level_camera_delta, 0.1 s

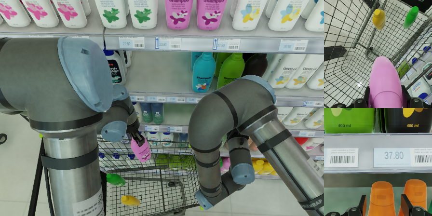R 283 840 504, 6 15 99, 100 0 -6, 53. L -132 932 393, 13 98 -16, -61 21 77, 44. Camera 749, -2 85 52, 100 2 0

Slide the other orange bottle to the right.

R500496496498500500504 L500500500500500500461
